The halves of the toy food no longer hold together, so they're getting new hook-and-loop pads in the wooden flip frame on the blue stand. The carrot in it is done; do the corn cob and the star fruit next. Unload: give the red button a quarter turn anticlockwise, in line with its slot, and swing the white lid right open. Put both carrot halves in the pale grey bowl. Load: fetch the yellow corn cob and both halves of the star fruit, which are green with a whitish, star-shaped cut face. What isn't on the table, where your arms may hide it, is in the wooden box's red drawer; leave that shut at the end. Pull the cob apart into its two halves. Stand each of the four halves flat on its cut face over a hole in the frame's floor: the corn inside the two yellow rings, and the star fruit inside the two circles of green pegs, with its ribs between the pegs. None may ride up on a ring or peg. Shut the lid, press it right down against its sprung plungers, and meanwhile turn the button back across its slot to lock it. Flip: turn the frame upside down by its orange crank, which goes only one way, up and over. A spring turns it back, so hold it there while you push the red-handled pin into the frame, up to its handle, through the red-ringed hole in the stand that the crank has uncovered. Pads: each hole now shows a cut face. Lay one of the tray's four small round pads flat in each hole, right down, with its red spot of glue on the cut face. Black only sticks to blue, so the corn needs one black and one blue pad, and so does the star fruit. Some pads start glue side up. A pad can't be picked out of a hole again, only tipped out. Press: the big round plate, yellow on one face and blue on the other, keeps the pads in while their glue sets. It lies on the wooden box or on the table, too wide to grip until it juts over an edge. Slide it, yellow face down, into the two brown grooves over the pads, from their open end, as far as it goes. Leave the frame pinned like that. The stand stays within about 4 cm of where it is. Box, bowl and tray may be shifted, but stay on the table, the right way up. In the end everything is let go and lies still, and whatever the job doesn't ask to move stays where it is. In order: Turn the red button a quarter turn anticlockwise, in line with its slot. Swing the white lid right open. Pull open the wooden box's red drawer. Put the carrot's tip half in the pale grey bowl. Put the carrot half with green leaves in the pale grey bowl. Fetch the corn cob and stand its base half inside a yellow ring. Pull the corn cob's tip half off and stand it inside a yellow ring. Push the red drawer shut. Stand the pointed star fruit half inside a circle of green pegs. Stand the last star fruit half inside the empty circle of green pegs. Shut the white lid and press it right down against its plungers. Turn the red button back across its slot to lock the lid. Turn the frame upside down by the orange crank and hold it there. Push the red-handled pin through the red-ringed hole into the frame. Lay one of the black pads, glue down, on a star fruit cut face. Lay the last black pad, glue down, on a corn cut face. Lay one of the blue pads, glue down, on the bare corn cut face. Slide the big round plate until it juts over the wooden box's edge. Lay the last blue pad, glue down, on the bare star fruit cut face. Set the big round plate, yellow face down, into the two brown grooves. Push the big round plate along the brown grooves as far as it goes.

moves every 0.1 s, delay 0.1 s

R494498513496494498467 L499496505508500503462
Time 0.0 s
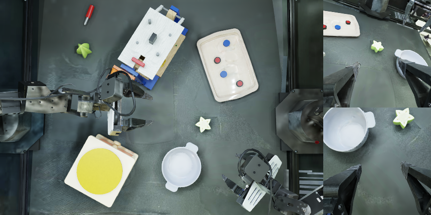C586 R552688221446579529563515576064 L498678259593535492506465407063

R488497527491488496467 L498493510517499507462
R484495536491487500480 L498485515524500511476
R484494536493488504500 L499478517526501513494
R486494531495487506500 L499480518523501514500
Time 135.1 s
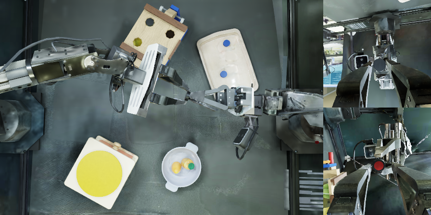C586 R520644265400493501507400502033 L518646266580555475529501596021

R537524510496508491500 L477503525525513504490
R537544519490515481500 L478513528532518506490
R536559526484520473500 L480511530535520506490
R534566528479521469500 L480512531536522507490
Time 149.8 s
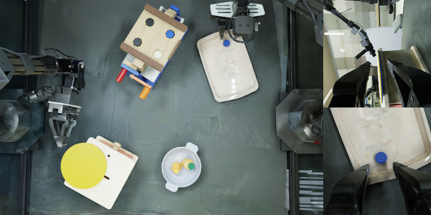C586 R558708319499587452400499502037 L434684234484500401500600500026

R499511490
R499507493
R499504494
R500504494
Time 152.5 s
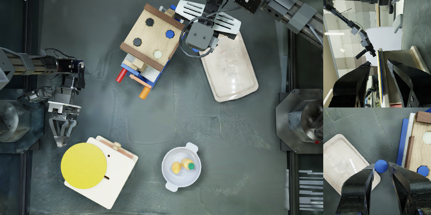C586 R524671300483589457408502540021 L434684234484500401500600500026

R431486495497512503490
R451501498498508503490
R469512499499505503490
R484513501500503503490
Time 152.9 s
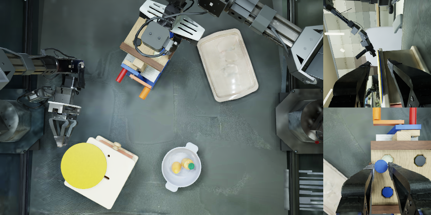C586 R504670297478587456414504551021 L434684234484500401500600500026

R492510501500502502490
R496504501
hold
R499496500
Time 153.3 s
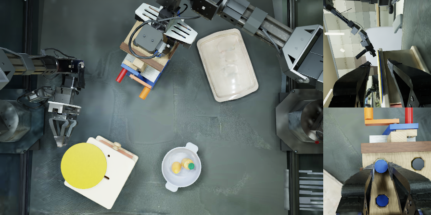C586 R501675298476587456415503553021 L434684234484500401500600500026

R499495499
R499495499
R499495500
R500495501
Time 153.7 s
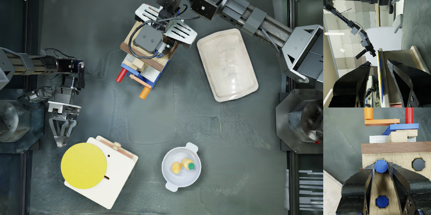C586 R501675298476587456415503553021 L434684234484500401500600500026

R500495500
R500495500
R500496500
R500496500
R500497500
hold
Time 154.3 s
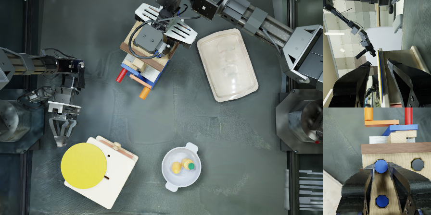C586 R501674298476587456415503553021 L434684234484500401500600500026

hold
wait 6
R500503500 L507501497
R500505501 L513501493
R500507500 L517501490
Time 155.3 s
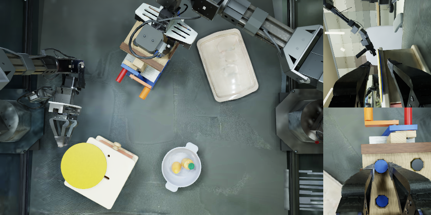C586 R501674298475587456415502553021 L435684234485499401500600499026

R500508501 L518502490
R500507501 L517502492
R500504501 L515502493
R500503501 L510502495
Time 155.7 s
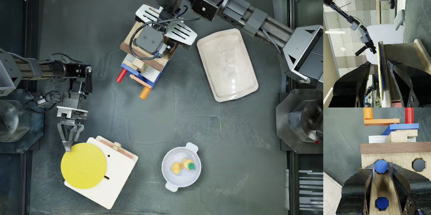C586 R501676298475587457415502553021 L441684231484499401499600499026

R500502501 L505501497
R500502501 L503501499
R500502501 L502501500
R500502500 L502501500
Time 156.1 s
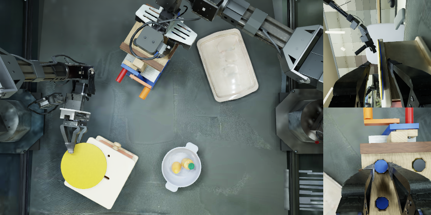C586 R501676298475587457415502553021 L442684230484499401499600499026

R501502501 L502501500
R501502501500501500514 L502501500
R500502500500500500510
R500501500500500500507
hold
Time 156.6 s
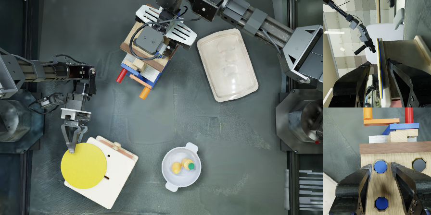C586 R501677298475587457415502553030 L443684230484500401500600500026

hold
hold
R500490500 L500500500500500500474
R500480500 L500500500500500500474
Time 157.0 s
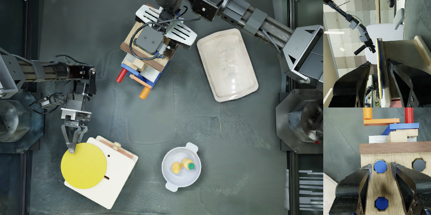C586 R501676298475587457415502553030 L443684230484500401500600500019

R500472501 L500500500500500500487
R499469501
R499477501
R499487501
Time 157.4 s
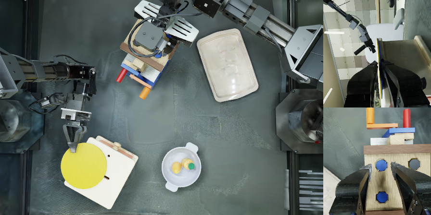C586 R501669297476587456415503552030 L443684230484500401500600500004

R499492502
R499493501
R499493501 L500488500
R499495501 L500476500
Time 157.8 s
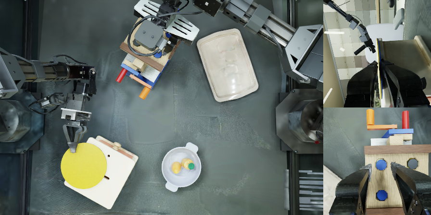C586 R501668298476587456415503552030 L443684230484500401499600500004

R499496501 L505464508500496490497
R500496501 L509459516499493481497
R500498501 L515462529499488470497
L520468539499484462497
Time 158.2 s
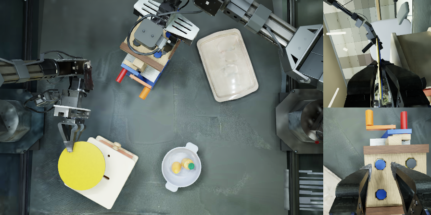C586 R501667298475587457415502553030 L445673233488501401513599500004

L521474545501483459497
L520477548503483459497
L518481550506483459497
L518483552507483459497
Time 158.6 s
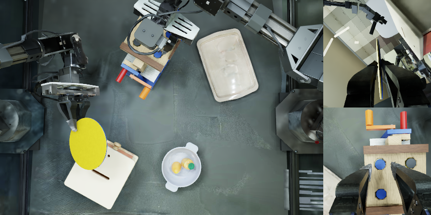C586 R501667298475587457415502553030 L452665248509503400558581508004

L516486553509483459497
L515489554511483460497
L515493555513483461497
L514495556515483461497
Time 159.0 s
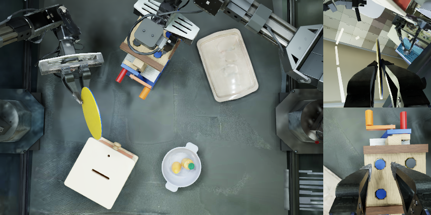C586 R501667298475587457415502553030 L457661265530504405586542529004

L513498557517483462497
L512499558519483463497
L511501557521483464497
L510503558523483464497
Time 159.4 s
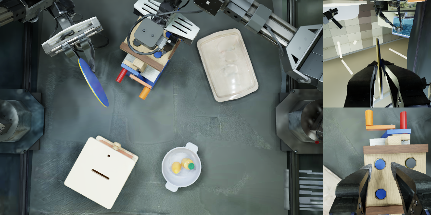C586 R501667298475587457415502553030 L462660284550504413587493549004

L509504558525483466497
L508505558526482467497
L507507558528482468497
L505509558529482469497
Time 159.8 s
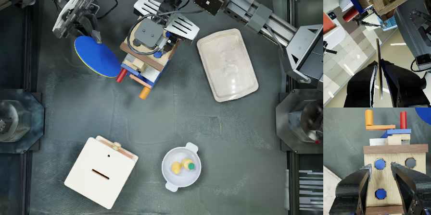C586 R501667298475587457415502553030 L465663303567503426563445555004

L504510558531482470497
L503511557533482472497
L502513556534482474497
L500514555534482476497
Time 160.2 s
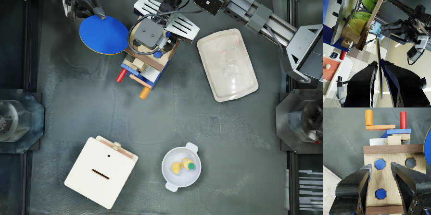C586 R501667298475587457415502553030 L467669321581501442528411537004

L499512547530484480497
L500509540526486484497
L505507524518491489497
L509506511511495493497
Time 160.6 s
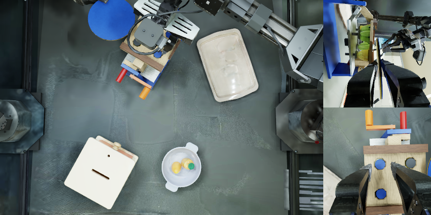C586 R501667298475587457415502553030 L467676335590498456503401510004

L507501504507497496497
L505496503505498497497
L503494502504499498497
L502495501504500498497
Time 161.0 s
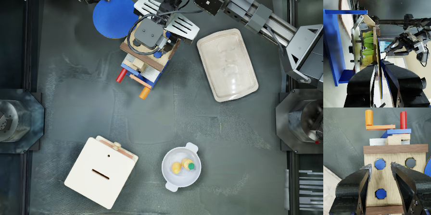C586 R501667298475587457415502553030 L469678336591497459499400506004

L501494502504499498497
L501494502504499498497
L501495502503499499497
L500495501
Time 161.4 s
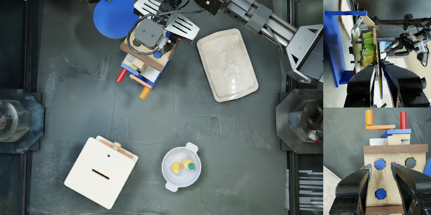C586 R501667298475587457415502553030 L469678336591497459499400505004

L500495501
L500495501
L500496500
L500497500
